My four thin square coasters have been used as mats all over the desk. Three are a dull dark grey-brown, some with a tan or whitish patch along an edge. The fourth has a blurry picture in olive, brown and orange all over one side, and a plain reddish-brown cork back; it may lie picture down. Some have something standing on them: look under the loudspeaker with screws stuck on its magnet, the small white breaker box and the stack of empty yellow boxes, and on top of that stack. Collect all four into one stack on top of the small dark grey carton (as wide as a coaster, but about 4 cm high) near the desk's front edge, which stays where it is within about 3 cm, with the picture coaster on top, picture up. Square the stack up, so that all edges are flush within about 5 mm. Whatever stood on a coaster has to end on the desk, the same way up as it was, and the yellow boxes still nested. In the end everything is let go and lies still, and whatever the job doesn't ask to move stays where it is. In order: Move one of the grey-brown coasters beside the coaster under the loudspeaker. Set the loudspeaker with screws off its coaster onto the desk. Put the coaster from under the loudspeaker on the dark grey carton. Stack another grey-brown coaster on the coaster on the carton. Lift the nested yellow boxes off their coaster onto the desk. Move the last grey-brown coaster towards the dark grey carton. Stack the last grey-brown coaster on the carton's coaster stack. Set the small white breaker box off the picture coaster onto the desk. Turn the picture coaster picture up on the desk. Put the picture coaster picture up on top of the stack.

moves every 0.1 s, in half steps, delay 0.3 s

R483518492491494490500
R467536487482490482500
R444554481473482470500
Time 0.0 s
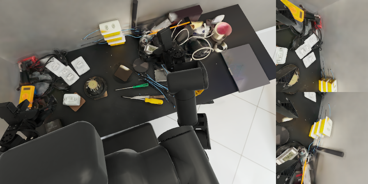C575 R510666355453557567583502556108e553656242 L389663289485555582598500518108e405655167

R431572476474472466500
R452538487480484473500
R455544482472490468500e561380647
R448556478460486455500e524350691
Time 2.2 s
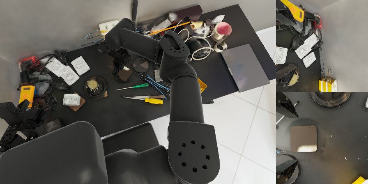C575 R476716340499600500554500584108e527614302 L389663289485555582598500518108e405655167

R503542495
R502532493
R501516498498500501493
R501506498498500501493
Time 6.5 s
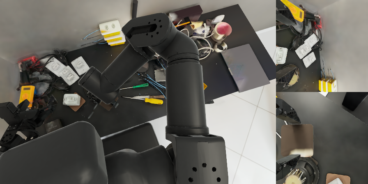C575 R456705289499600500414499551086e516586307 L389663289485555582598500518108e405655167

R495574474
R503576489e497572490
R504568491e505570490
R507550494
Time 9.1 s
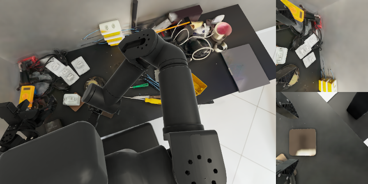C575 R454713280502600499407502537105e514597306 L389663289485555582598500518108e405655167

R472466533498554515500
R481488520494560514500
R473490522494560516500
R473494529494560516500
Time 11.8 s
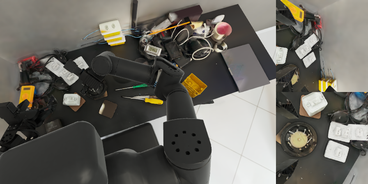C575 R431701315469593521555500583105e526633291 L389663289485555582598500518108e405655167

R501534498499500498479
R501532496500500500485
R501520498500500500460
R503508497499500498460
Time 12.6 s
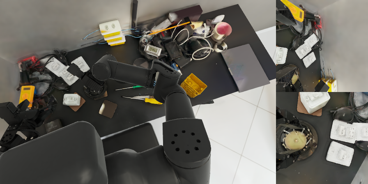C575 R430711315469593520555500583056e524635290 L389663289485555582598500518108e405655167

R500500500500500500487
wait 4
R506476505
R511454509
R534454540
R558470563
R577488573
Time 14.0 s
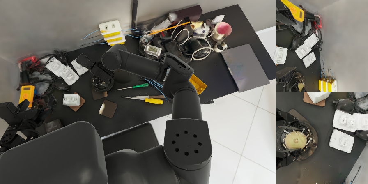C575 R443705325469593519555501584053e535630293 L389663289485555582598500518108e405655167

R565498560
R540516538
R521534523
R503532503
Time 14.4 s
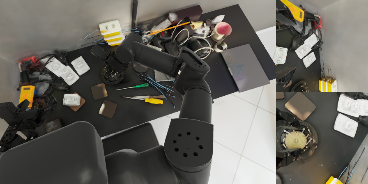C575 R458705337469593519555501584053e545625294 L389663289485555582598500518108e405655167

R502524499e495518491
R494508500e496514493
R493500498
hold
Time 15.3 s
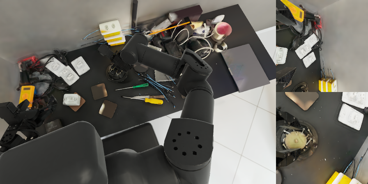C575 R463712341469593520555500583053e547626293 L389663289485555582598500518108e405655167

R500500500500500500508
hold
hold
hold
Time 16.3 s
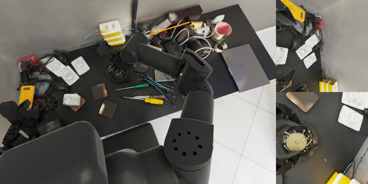C575 R463709341469593520555501583074e548625293 L391665290483557580598501520108e407656170

R576476526500500500520 L600588544474496491500
R565486525501502498521 L605586547474496491500
R544490514501500498512 L604586545475494493500
R520496505500500500507 L595592541468494490500
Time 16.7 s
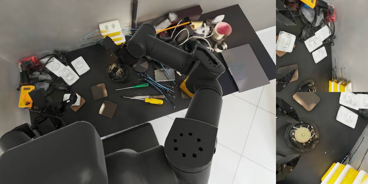C575 R471700344468593520555501584091e554620294 L407681297482571569597500525108e417661186

R509500502 L594596537464494490500
L566588533471496494500
L555582526477500494500e479490564
L531570514479500493500e478490552
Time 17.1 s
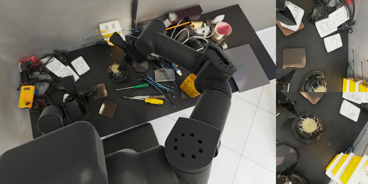C575 R479698347469593521555500583108e560616293 L427700305484585551595499531108e420662201

L507558504480502495500
L497532503487500498500
L499508502
hold
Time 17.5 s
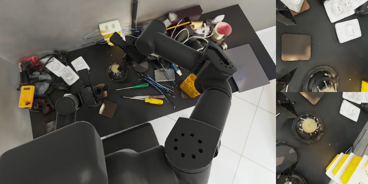C575 R479698347469593521556500583108e560616293 L436716309489593536595499532108e417661213

hold
hold
hold
L503516503
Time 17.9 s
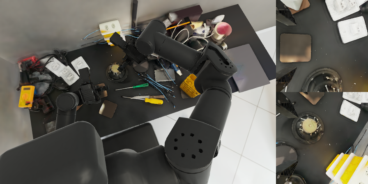C575 R479698347469593521556500583108e560616293 L436718309489594532595500532108e417660216

L507534504
L507536502e470496504
L502530501501502502500e460496507
L495524506
L499522504
L499512504500500500493
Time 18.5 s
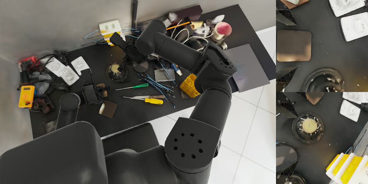C575 R479698347469593521556500583108e560616293 L437724310490594532595499532108e414660217

L498504501500500500493e483496505
L500500500500500500494e485496504
hold
hold
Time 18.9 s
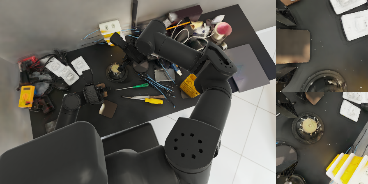C575 R479698347469593521556500583108e560616293 L437727311490594532595500532106e411659218

L499504498
hold
L501500496500500500493
L501496496500500500493
L501494496500500500488
L503494495500500500490e473494506
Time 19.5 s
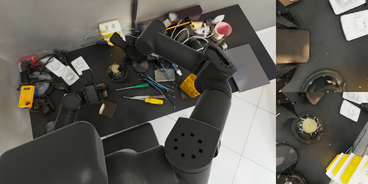C575 R479698347469593521556500583108e560616293 L437726311489594533595500531103e409659219

L503494495500500500487e465492508
L503496495498504501490
L505496494499502498487
L503496495500500500489
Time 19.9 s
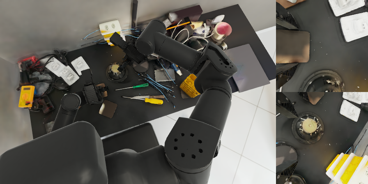C575 R479698347469593521556500583108e560616293 L436725311489594533595500532093e407658219

L503498495500500500492e484496503
L503500497500500500492e485496504
L500500500500502500492
hold
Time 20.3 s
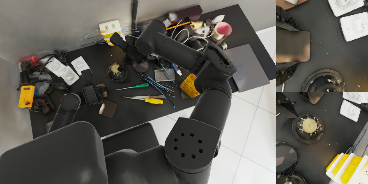C575 R479698347469593521556500583108e560616293 L437724310489594533595500532087e405658219

hold
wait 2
L500472500
L500444500
L500404506
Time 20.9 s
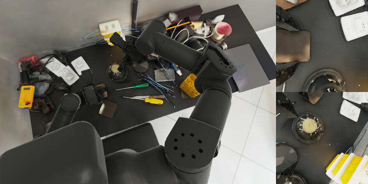C575 R479698347469593521556500583108e560616293 L437724310490594533595500531087e403657220

L500382506e383430565
L503398512e343394591
L480428502501502510490e370388583
L484460503503504510490
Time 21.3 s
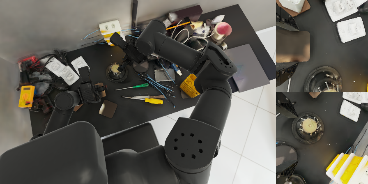C575 R479698347469593521556500583108e560616293 L438711309491595531595498532087e400655222

L499484504
hold
hold
hold
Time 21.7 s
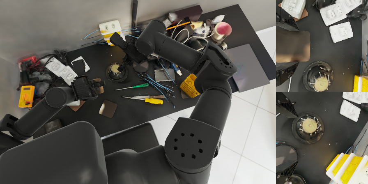C575 R479698347469593521556500583108e560616293 L437699310489594533595500531087e381640234

L504498499e501502498
L510496499502500493490e504508491
L520494498505502488490e505518480
L524490495506504484490e508526469
L525488493507504481490e511532457
L519484493508502479490e514536448
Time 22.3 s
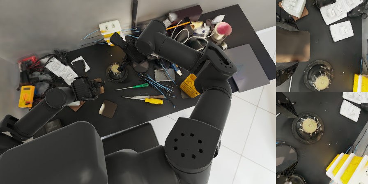C575 R479698347469593521556500583108e560616293 L439698310492594534595497531087e381641232

L511484488510502478490e517540435
L496486487510498478490e518540426
L479492479511496480490e519538415
L459498472510494485490e521532407
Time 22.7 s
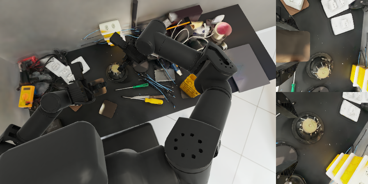C575 R479698347469593521556500583108e560616293 L443696309505592539595483527087e383647223

L439506461507492490490e521526400
L421514450507490496490e521520394
L408524435504488501490e522512390
L400532419500488506490e524502387
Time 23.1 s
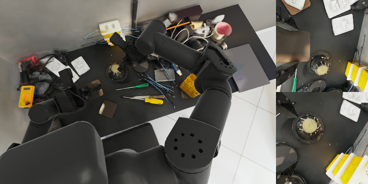C575 R479698347469593521556500583108e560616293 L438694305516587547591469527087e387654207

L391536404495490510490e522494390
L390538392491492513490e521484394
L392538383488492518490e520476396
L398534375487492518490e520470403
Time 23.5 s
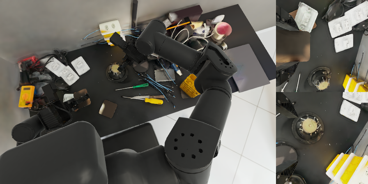C575 R479698347469593521556500583108e560616293 L419699291511586550590470531087e391656186

L408528375485494519490e518466412
L415522379482496518490e514466425
L432516393484498515490e512468440
L441510411485500513490e509472452
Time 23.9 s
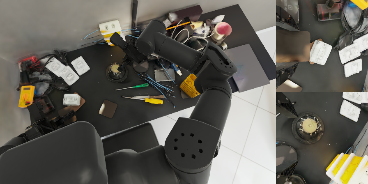C575 R479698347469593521556500583108e560616293 L398706268498590543591484537087e395651166

L459504431488500510490e507478465
L474500460493498506490e504486478
L491500482e504494491
L496500495
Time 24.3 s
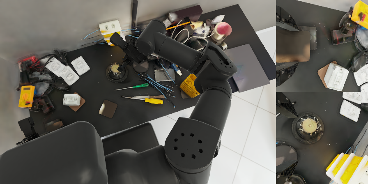C575 R479698347469593521556500583108e560616293 L385709249489594533592497539087e397646155

hold
hold
hold
hold
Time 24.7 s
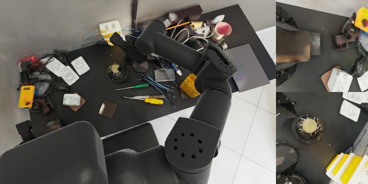C575 R479698347469593521556500583108e560616293 L383709245487594532592500539087e397644153

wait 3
L489510513
L479518529
L477522536e449494525
L481522535500498500490e443488520
L489522520
L499522511
L499512504e485492500
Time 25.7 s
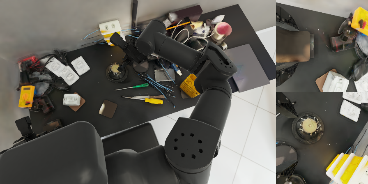C575 R479698347469593521556500583108e560616293 L379712250486594532592500540087e392645157

L501504502e485490498
hold
L503504497
hold
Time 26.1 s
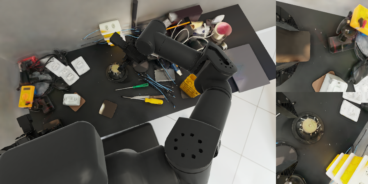C575 R479698347469593521556500583108e560616293 L378715253486594532591500540087e388644158

hold
hold
hold
L500500500500500500519
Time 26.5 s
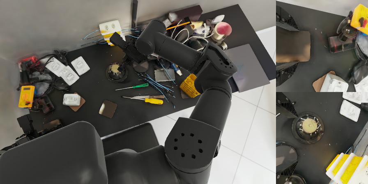C575 R479698347469593521556500583108e560616293 L378715252486594531592500540087e387643158

L500500500500500500519
L500500500500500500516
L500500500500500500507
hold
hold
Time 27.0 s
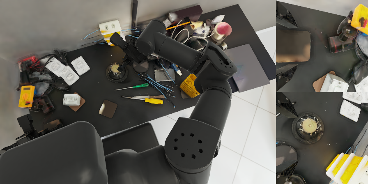C575 R479698347469593521556500583108e560616293 L378715252486594531592500540100e387643158

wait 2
L507474504512500505500
L514448506524500512500
L559448518524510510500
L600462529517520508500
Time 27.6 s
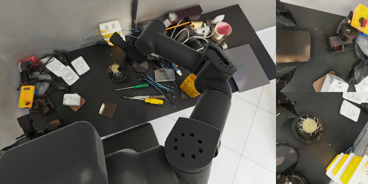C575 R479698347469593521556500583108e560616293 L378714253485593533592500540105e388643157

L629482544506534500500
L637496548499542496500
L631498556498544499500
L633502555496542501500
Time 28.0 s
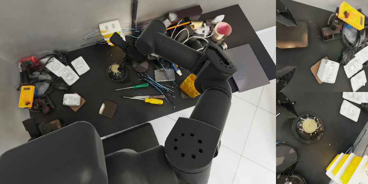C575 R479698347469593521556500583108e560616293 L391706257483587546595502531105e392641152

L634500559498542499500
L634498559497542497500e500544623
L627502557496548499500e488530632
L621508552494554502500
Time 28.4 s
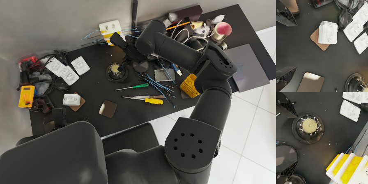C575 R479698347469593521556500583108e560616293 L418707267498589546600502502105e393651169

L601520548494538502500
L585534542492520502500e528508598
L552546520489510505500e508498571
L522550510489504505500
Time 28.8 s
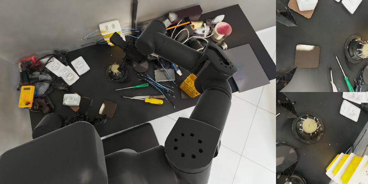C575 R479698347469593521556500583108e560616293 L444709277513591540595500469105e394658193

L504530505493500504500
L503506503
Le493496506
Le491496505
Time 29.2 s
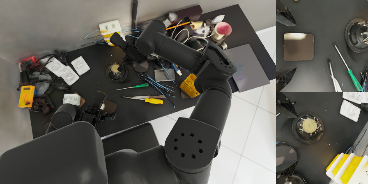C575 R479698347469593521556500583108e560616293 L453718280513594532593500463105e397659205

L497500503
hold
hold
hold
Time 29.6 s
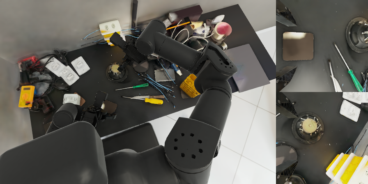C575 R479698347469593521556500583108e560616293 L453718280513594532593500463105e397658207

L504516505
L507532510
L505534509e473488522
L504528507e469484523
L498524507
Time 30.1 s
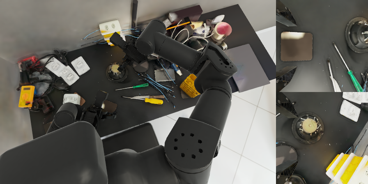C575 R479698347469593521556500583108e560616293 L454720282513594532593500464105e397658207

L502520506
L501512504
Le491496507
Le491496505
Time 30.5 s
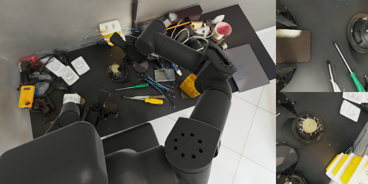C575 R479698347469593521556500583108e560616293 L454726283513594532593500463105e393656211

hold
hold
L498496499500500500490
L497494497500500500490
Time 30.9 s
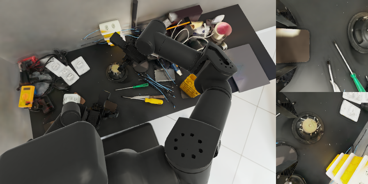C575 R479698347469593521556500583108e560616293 L455727284513594532593500463105e392656212

L499492496500500500486
L499492496500500500490
L501494496500500500488e485492506
L500494494500502500491e482490509
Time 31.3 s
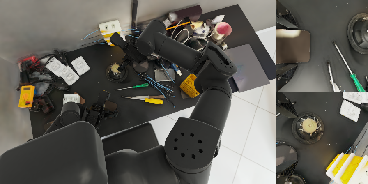C575 R479698347469593521556500583108e560616293 L454726284512594532593500464098e392656212

L500496494500502500488
L501496496500500500491
L501498496500500500493
L501498498500502500493
